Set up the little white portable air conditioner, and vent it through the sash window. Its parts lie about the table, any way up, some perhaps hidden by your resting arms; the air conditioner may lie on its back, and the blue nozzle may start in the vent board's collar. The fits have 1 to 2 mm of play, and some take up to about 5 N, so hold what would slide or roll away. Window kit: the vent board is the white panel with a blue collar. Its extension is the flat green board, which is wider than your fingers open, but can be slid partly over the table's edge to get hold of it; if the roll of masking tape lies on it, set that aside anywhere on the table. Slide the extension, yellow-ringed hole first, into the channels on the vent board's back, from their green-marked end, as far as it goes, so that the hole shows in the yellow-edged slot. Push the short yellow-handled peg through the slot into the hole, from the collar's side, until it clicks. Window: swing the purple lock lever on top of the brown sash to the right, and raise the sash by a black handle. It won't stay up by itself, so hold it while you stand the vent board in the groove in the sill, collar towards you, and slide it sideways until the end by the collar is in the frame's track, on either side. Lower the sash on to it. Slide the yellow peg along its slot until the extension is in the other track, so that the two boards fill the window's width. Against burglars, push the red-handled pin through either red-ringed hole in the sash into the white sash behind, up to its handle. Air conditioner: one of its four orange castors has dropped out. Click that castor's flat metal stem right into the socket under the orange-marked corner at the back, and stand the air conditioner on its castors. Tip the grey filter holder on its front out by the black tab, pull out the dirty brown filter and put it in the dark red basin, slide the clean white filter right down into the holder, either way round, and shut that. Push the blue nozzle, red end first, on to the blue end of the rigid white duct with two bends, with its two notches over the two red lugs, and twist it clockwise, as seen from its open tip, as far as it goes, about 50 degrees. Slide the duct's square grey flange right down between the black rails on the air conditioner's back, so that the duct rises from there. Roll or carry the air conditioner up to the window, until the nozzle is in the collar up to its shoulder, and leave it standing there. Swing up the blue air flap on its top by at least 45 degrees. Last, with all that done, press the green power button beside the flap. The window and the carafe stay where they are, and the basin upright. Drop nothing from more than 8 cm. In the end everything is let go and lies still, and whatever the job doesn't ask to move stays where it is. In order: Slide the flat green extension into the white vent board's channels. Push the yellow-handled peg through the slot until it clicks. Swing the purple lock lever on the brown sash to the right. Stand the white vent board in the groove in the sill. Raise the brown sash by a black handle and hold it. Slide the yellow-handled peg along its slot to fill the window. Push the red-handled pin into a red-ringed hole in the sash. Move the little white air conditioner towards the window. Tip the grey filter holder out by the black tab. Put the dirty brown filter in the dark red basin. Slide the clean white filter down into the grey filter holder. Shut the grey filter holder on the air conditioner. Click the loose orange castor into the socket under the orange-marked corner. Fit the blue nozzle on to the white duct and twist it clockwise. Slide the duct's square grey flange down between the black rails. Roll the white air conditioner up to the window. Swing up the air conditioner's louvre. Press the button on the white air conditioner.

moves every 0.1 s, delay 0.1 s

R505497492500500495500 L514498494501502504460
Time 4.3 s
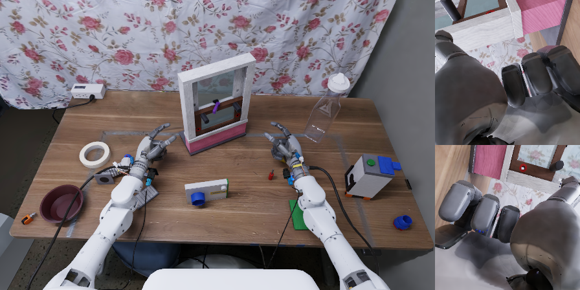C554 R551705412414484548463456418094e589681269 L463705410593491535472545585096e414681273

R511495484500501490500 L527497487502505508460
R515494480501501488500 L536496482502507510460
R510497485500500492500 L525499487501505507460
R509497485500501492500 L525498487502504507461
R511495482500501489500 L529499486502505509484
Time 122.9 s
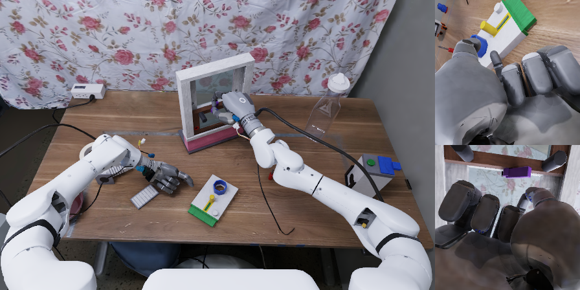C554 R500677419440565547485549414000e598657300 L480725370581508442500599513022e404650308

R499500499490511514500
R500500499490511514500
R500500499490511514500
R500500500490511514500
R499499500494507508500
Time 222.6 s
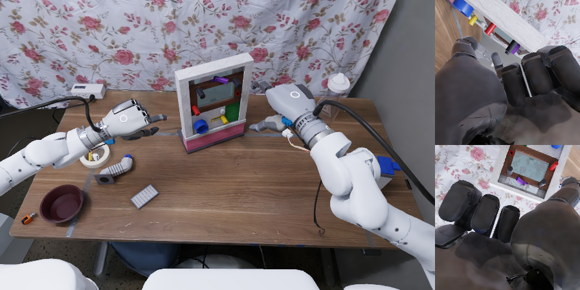C554 R530631372469581549494550414091e621647271 L458667392540563566560427533031e378616286

R534502494
R542501494
R531503496
R530503495
R532502493
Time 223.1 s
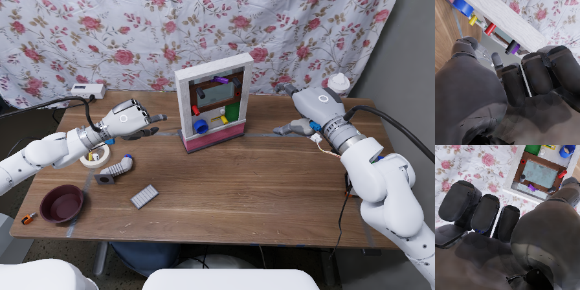C554 R544631369470581550494551414091e621653254 L458667392540563566560427533031e378616286

R541501493
R530501496
R530501496
R532501493
R541500493
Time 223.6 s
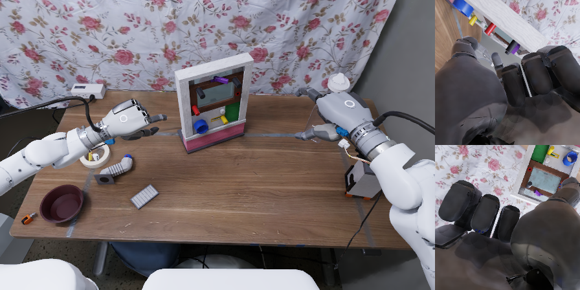C554 R558632366470581549494550414091e617660244 L458667392540563566560427533031e378616286

R530500496
R529500496
R532501493
R540501492
R529500495
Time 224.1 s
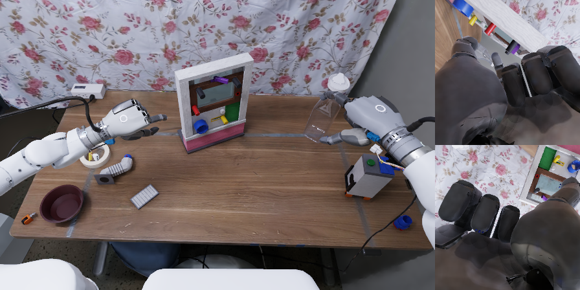C554 R573632362470581549494550414091e614663238 L458667392540563566560427533031e378616286

R529500495
R532500493
R540501493
R528500495
R528504496499502500500
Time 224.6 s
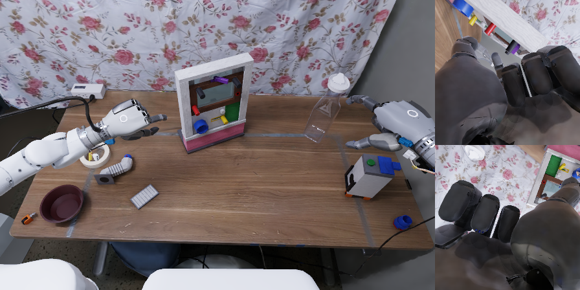C554 R588632359470581550493550414091e613663235 L458667392540563566560427533031e378616286

R532508496
R537509496498502500500
R534516500495502499500e507491498
R530522503493503497500
R528526504492503497500
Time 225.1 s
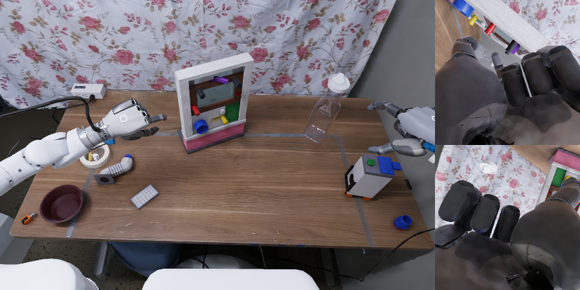C554 R603637358473584547492546412091e614661234 L458667392540563566560427533031e378616286

R526528504492503497500
R524530506491503496500
R523530506491502496500
R514520504494501498500
R516521504494502498500
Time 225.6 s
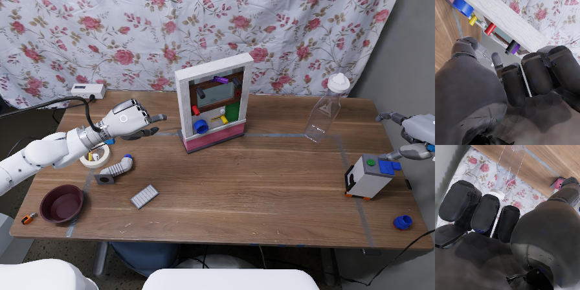C554 R616649360481591536490535407091e618656236 L458667392540563566560427533031e378616286

R519526505492502497500
R523531506491503497500
R515521504494502498500
R515520504494502498500
R519524506493502497500
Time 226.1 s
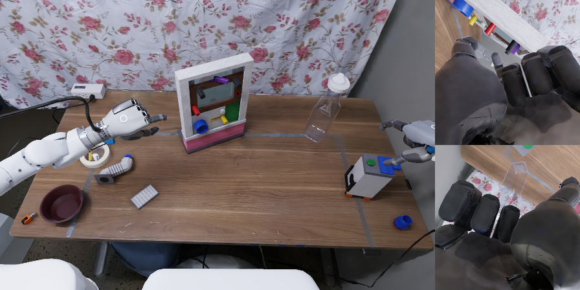C554 R625660362486596526487524404091e620653238 L458667392540563566560427533031e378616286

R523530506491502496500
R514520504494501498500
R515519505495502498500
R519524506493503497500
R521528506492503497500
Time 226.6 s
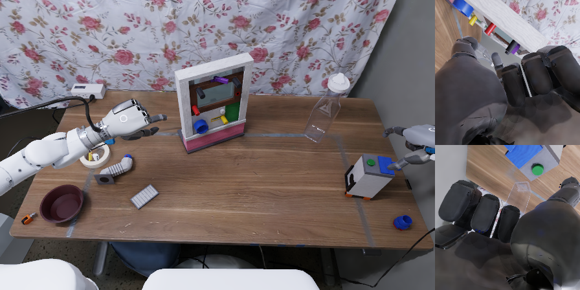C554 R634671364493599515485514402091e623648242 L458667392540563566560427533031e378616286

R515520505494501498500
R513517504495501498500
R512515504496501498500
R511515503496501498500
R509513503496501498500
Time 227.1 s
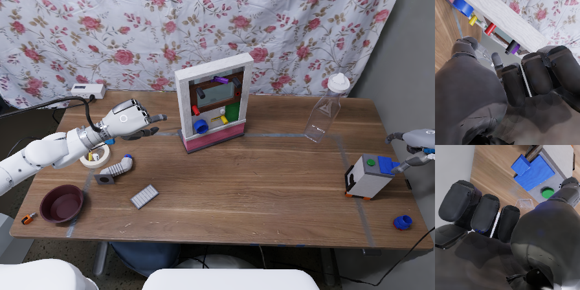C554 R642680366497600506482505402091e625644247 L458667392540563566560427533031e378616286

R507510503497501499500
R505508502
R505507502498501499500
R504507501
R504506502498501499500
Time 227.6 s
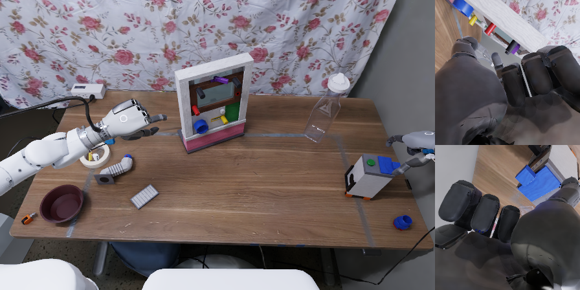C554 R645684367499600501481501402091e626642250 L458667392540563566560427533031e378616286

R505507501
R503505501
R501503501
hold
hold
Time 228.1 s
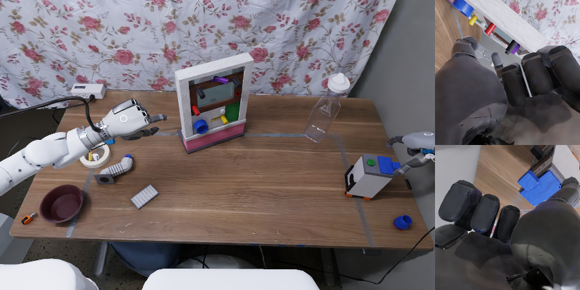C554 R647686368500600500480500402092e626642251 L458667392540563566560427533031e378616286

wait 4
R500511500
R500520500
R498524499
R498517499
R498513499
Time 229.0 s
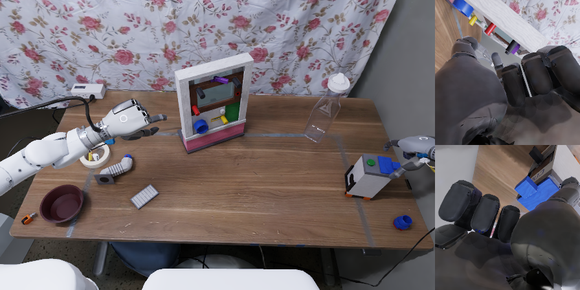C554 R647692368500600500480500402092e625643251 L458667392540563566560427533031e378616286

R499511500
R499512499
R499510499
R499508499
R499508500
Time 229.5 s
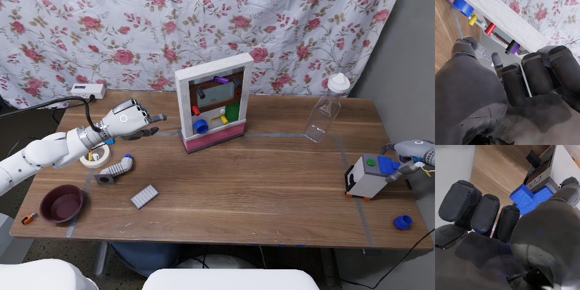C554 R647697368500600500480500402092e625644251 L458667392540563566560427533031e378616286

R500509500
R500509499
R499506499
R499503500
hold
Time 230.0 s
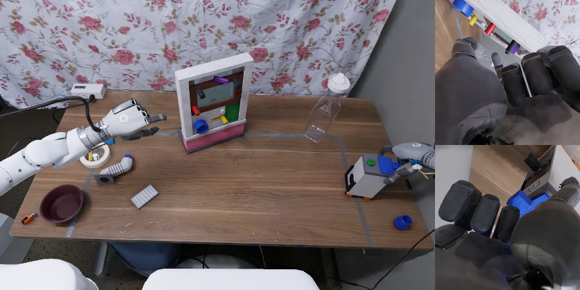C554 R647700368500600500480500402092e624645251 L458667392540563566560427533031e378616286

hold
hold
R499500500500500500460
R499500501500500500460
R499500501500500500460
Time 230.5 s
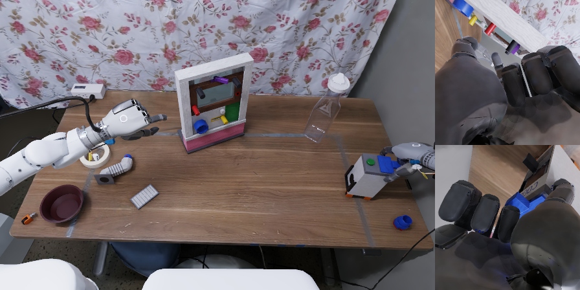C554 R647700368500600500480500402071e624645251 L458667392540563566560427533031e378616286

R499500502500500500460
R499500501500500500460
hold
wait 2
R499485501
R498470501
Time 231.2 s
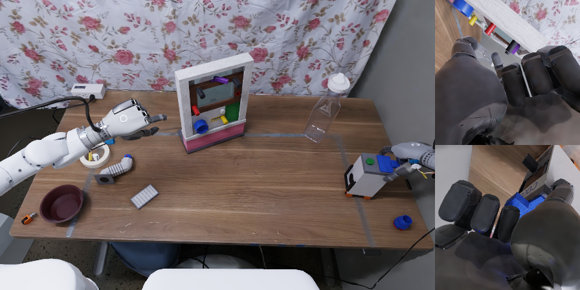C554 R646700368500600499480499402070e624645251 L458667392540563566560427533031e378616286

R485468503501499500490
R473474506
R475487504501498500490
R473494503501497500490
R469496503
